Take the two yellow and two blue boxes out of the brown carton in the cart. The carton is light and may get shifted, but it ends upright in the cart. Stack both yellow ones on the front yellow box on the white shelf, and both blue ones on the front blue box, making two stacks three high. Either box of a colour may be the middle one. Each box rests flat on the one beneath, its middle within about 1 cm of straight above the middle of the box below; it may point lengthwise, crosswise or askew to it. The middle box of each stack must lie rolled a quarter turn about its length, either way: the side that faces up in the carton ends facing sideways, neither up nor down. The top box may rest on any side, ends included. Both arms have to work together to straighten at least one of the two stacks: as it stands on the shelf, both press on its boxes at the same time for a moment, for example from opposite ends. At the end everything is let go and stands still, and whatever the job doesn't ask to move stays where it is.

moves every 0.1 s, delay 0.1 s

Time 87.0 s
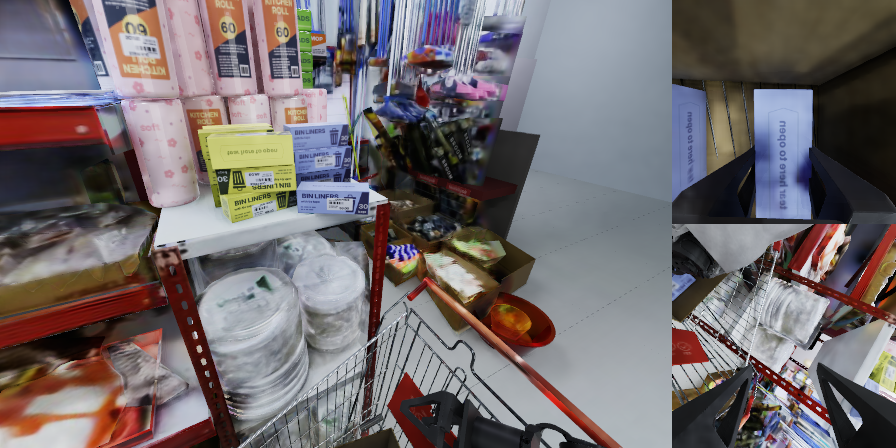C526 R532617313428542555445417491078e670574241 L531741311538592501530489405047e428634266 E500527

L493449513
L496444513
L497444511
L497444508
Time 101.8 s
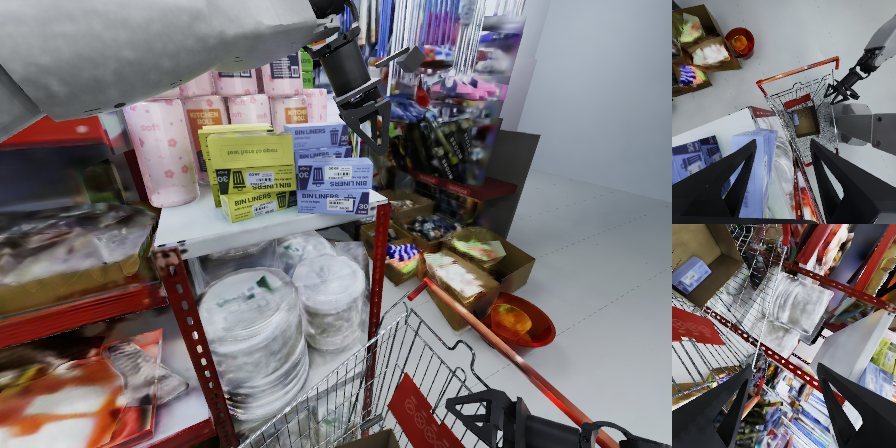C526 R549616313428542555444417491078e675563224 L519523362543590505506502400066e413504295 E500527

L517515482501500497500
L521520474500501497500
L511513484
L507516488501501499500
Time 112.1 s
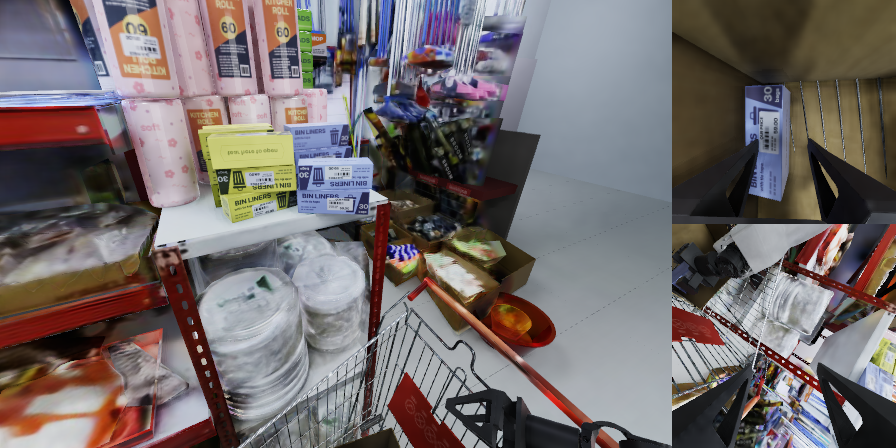C526 R549616313428542555444417491078e675563224 L522739334528591530528522407060e428633268 E500527

L500509470496501501500
L500508470495501501500
L500509470496500501500
L499504476496500500500e495504489
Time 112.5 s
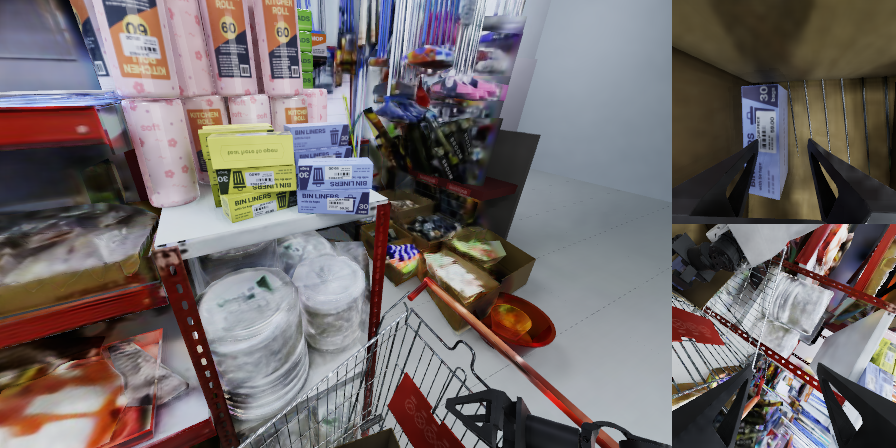C526 R549616313428542555444417491078e675563224 L524739330528591530528522407060e427634266 E500527

L499499482496500500500
L499490490496501499500
L499482498497501498500
L497476511497501491500
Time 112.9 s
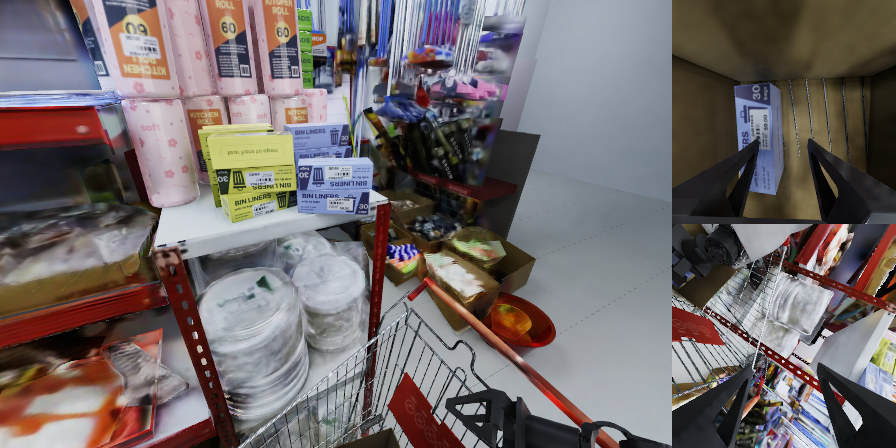C526 R549616313428542555444417491078e675563224 L525738323530592525528517405060e424634264 E500527

L495473521498501484500
L491474529499501482500
L487480527499501484500
L491493516499500491500
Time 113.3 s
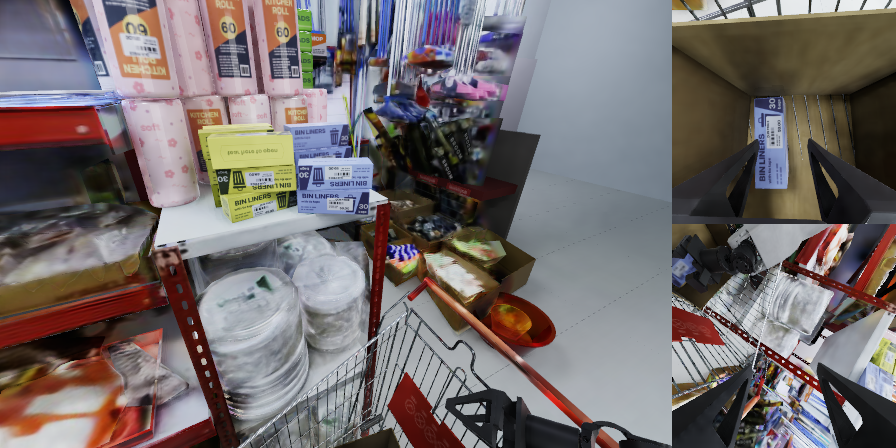C526 R549616313428542555444417491078e675563224 L524729329549585521528508404060e419631265 E500527

L495502507
L501505501
L505505499
L504506499
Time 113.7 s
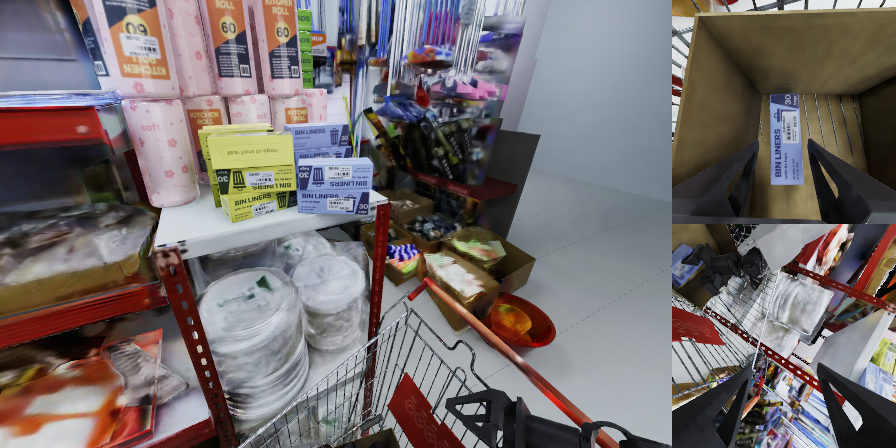C526 R549616313428542555444417491078e675563224 L521730333552583521529506405060e417630265 E500527

L501504499
hold
hold
hold
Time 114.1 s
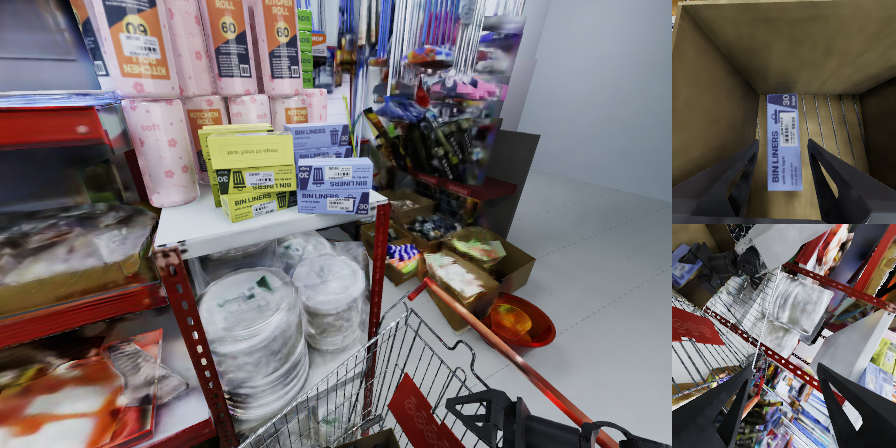C526 R549616313428542555444417491078e675563224 L522731333552583521529506405060e419631265 E500527

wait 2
L500503500501499499507
L499508499501497499507
L498513498500497499505
L499515498
L500516500
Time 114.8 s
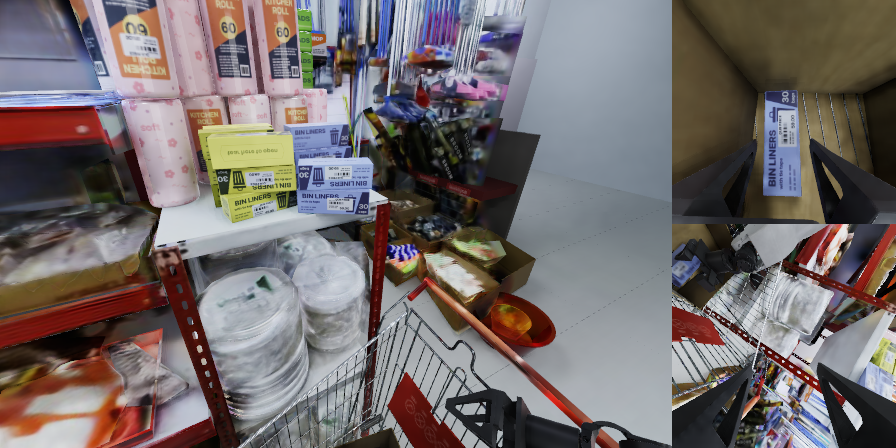C526 R549616313428542555444417491078e675563224 L521735332553582523531506405065e420633264 E500527

L501515502
L501515501
L501517499
L501511499500499500464
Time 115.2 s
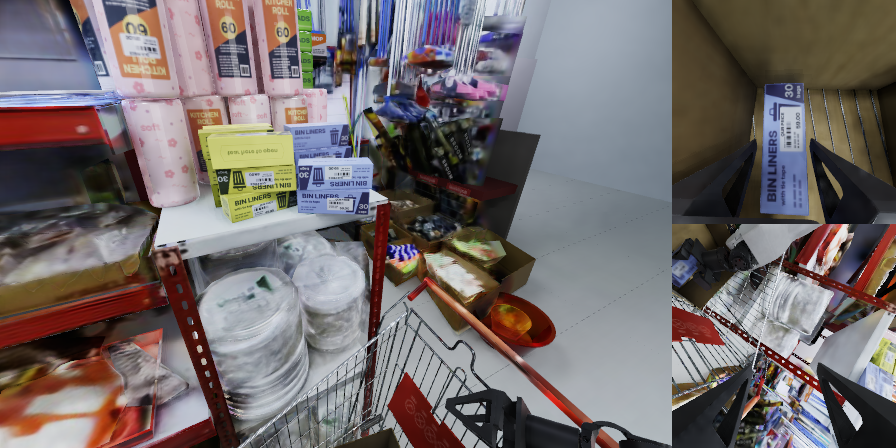C526 R549616313428542555444417491078e675563224 L521742334553581523532506405065e424635264 E500527

L501504499500499500464
L501499499500500500476
L500498500500500500486
L500498500500500500486
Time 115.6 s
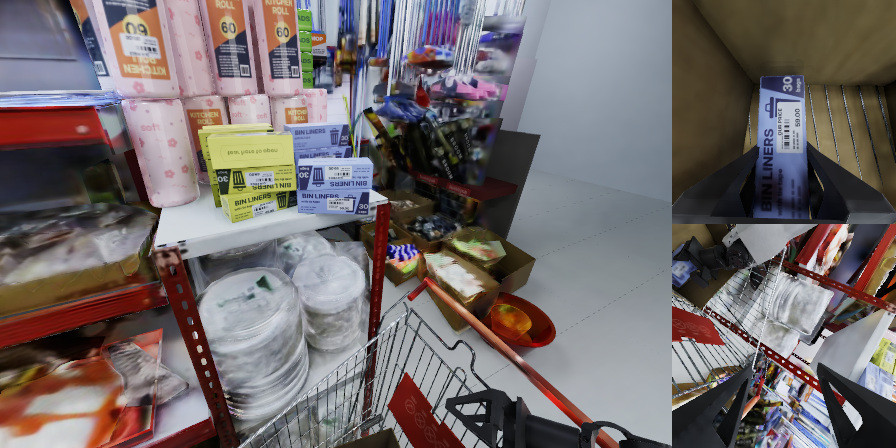C526 R549616313428542555444417491078e675563224 L521744333553582523532506406044e425635263 E500527

L500498500500500500486
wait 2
L498495500
L496492499
L497475498
L493460499
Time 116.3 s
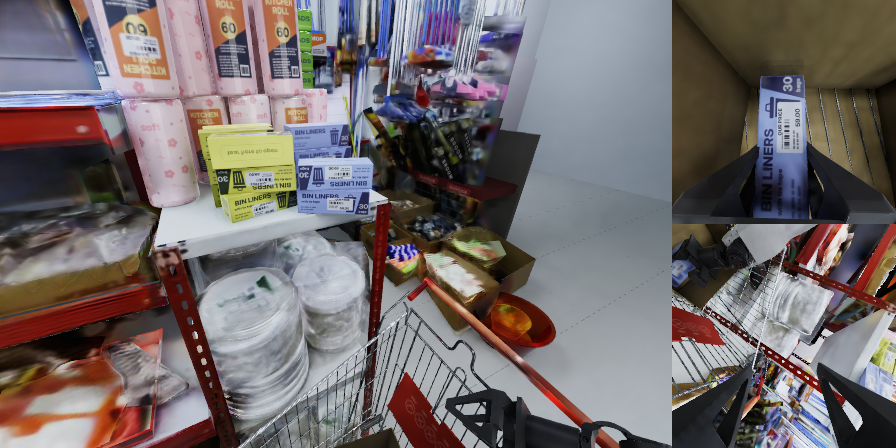C526 R549616313428542555444417491078e675563224 L522742331553581522531505405044e423635263 E500527

L494446501
L496438506e470484496
L497434508e473484497
L498436503
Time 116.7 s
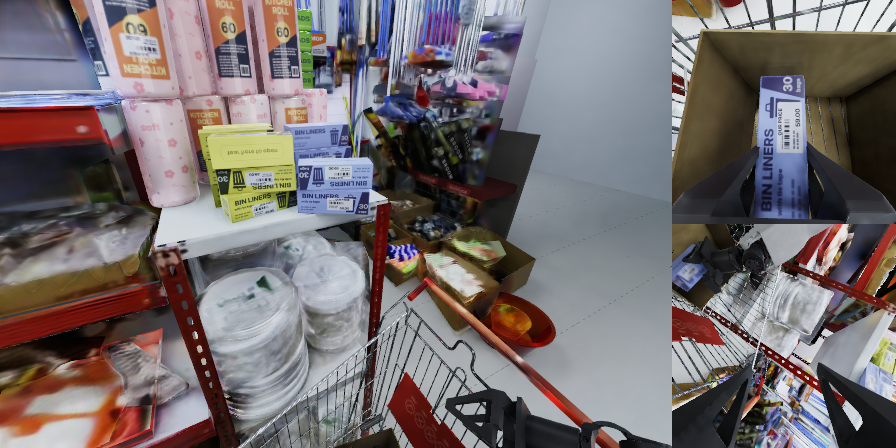C526 R549616313428542555444417491078e675563224 L521722330553582523532505405044e412630262 E500527

L497440497500503500490
L496439501500504500490
L493435510501504499490
L492433514502504499490
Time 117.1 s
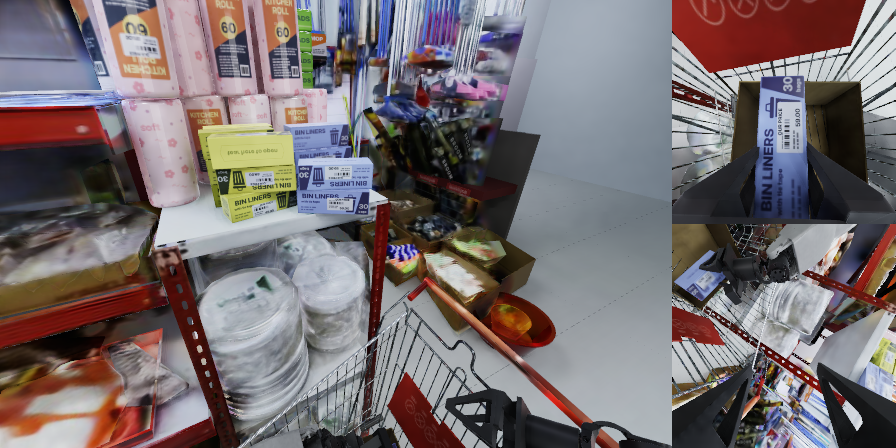C526 R549616313428542555444417491078e675563224 L521697328554582519528504404044e403622263 E500527

L491434513502505499490
L491436511502506499490e482474510
L491436511501506499490
L491436511502506499490
